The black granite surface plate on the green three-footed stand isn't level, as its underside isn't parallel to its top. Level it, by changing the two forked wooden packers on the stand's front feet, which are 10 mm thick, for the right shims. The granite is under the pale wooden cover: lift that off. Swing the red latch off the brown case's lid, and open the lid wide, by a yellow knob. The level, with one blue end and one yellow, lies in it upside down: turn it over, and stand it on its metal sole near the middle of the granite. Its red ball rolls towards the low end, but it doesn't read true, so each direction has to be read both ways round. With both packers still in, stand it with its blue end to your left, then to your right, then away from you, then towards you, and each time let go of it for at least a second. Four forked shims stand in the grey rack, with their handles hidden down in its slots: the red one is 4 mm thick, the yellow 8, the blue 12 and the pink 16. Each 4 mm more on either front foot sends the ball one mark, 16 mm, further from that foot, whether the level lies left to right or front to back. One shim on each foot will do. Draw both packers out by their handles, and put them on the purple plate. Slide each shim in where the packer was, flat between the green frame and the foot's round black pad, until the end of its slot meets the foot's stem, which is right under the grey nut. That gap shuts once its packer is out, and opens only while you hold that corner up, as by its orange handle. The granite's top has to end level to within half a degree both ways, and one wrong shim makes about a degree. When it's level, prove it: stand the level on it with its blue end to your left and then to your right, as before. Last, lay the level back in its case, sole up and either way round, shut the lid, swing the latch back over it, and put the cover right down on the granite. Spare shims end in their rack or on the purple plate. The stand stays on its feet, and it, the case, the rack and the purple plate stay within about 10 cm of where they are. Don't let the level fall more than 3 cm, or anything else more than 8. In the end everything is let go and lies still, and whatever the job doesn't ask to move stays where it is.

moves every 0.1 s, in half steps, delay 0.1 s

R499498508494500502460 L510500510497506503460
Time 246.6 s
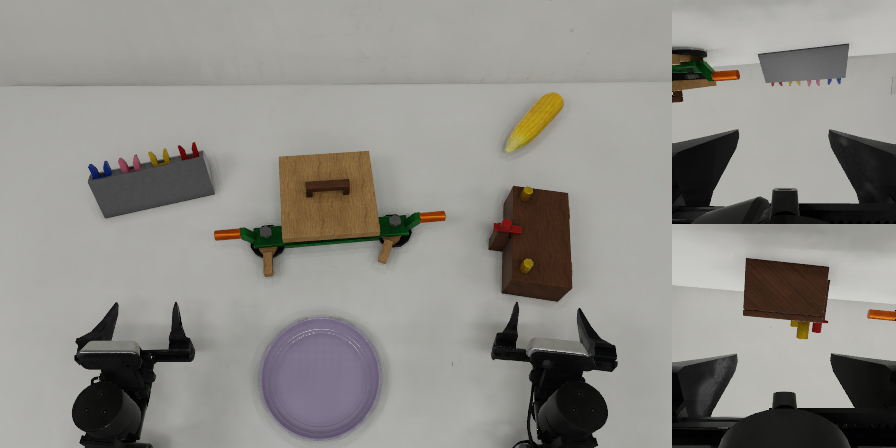C562 R579693312518516597402503518089 L415695319496517598400492497088

R497498518487500503460 L521498519495512504460
R492488538475502508465 L546490540491528508472
R489480553466504510484 L566480557490542510491
R488478567456506513494 L583474572490552513500
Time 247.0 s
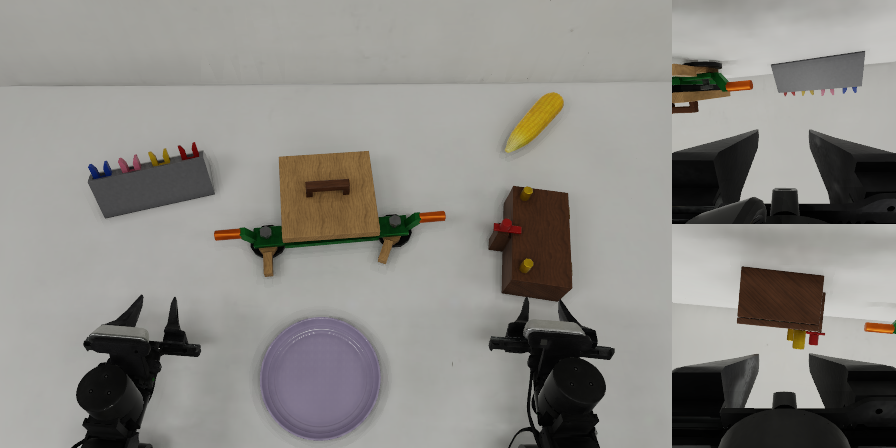C562 R578693317517531593402504517044 L421697325506526596401489509048

R487482573450506515500 L591474578490556516500
R485492572443506516500 L593476581489560515500
R482498569439506517500 L593484579486560517500
R482498566437504518500 L594488576483560517500
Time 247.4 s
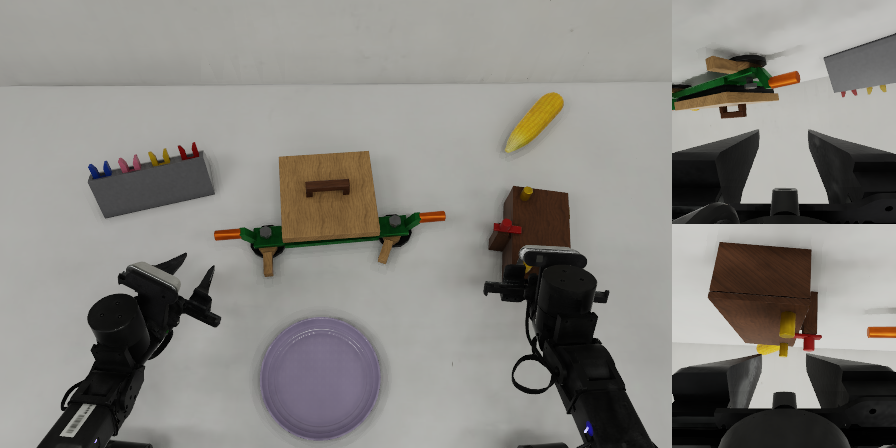C562 R576688334517561577402502520040 L438694341536538585412484544047

R481500562436504517500 L593496571480560517500
R482502557436504517500 L592502567477560516500
R481504552436506517500 L590504565476560518500
R485516536448504512500 L588504562476560518500
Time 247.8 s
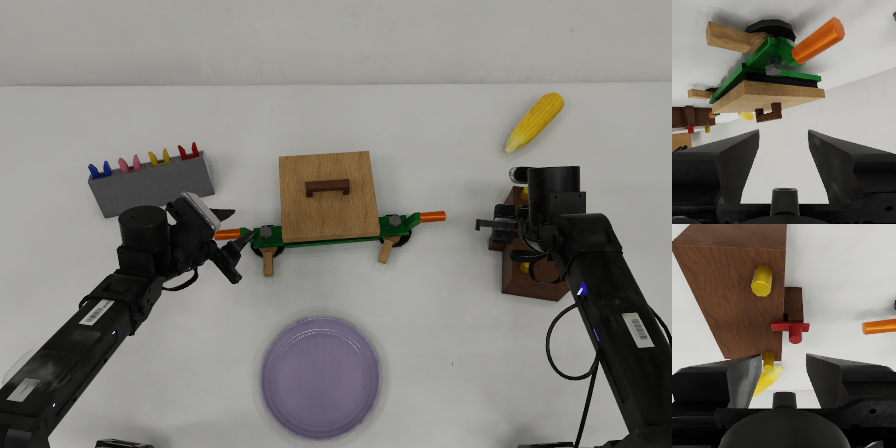C562 R573685351511587548402501521040 L456691358559552561436484575047

R490528519458504509500 L587506558476560518500
R495530504474504506500 L579510549476556515500
R499528498487502503500 L571512542476552515500
R500518497494502502500 L558516530479544512500
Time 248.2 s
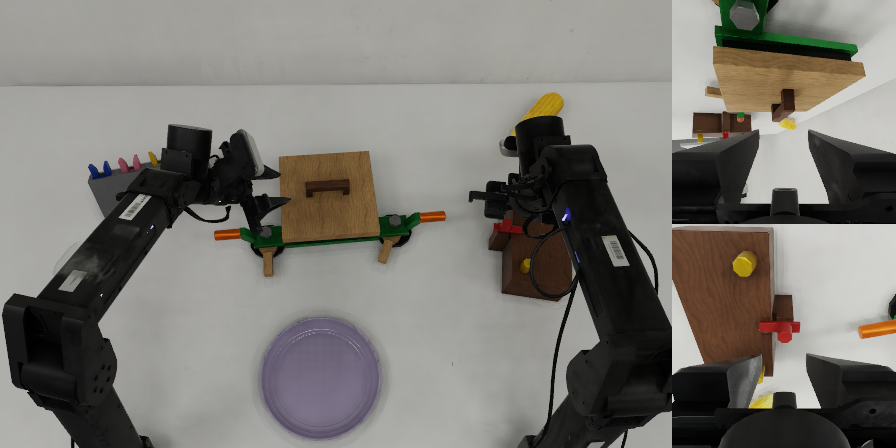C562 R571688357508596528403501522040 L474690373570564531467489594047

R500512500 L551520520479538509500
R500510503 L539530509482528507500
R500510503 L533540502484518506500
R500508503 L523538494488510502500
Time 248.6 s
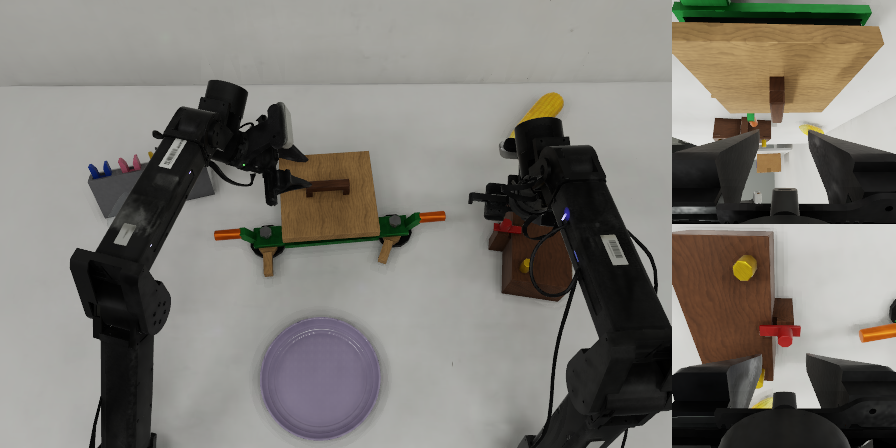C562 R571689356507596527403501522040 L484692379570571512488496599047

R500506503 L516534494492506499500
R500504500 L507524496
R500502500 L506518498
L505514496
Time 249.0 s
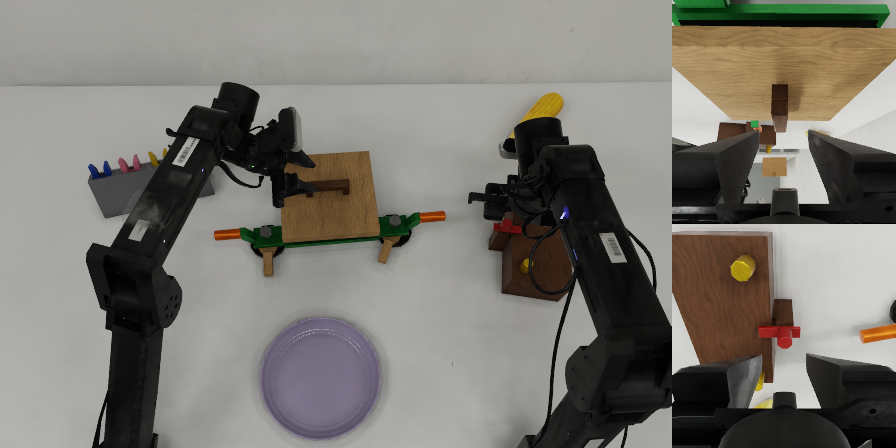C562 R571690357507596526403501523040 L486696379569572508490498600047

L505514496
L505512496
L505512496
L503510497
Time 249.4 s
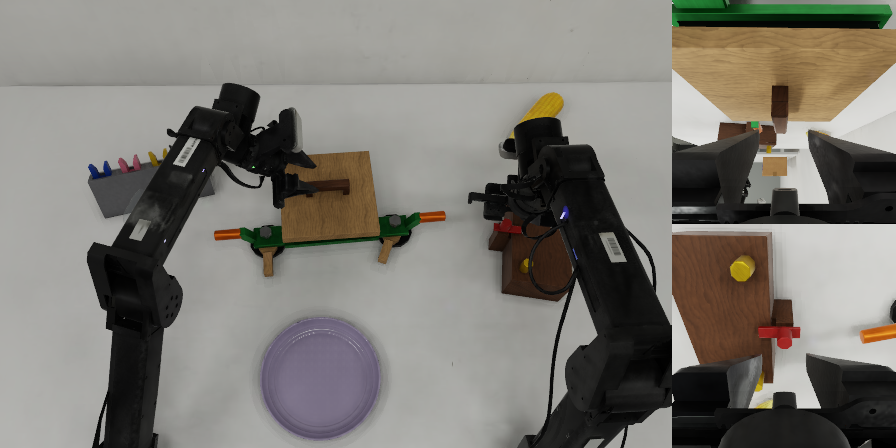C562 R571690357507596526403501523040 L486697379570571507491499600047

L500504497
hold
hold
hold
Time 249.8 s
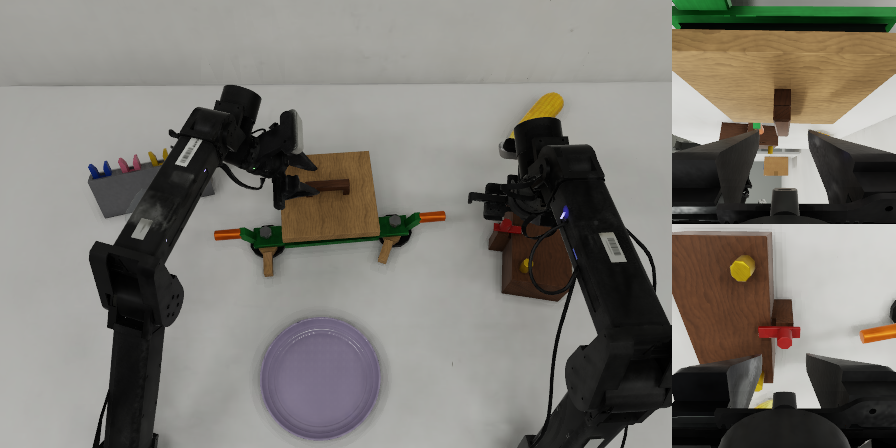C562 R571690357507596526403501523040 L487697379570571506491500600047

hold
R500508500 L506506501
R500514500 L514512501
R500524500 L524520501
R500530503 L530526501
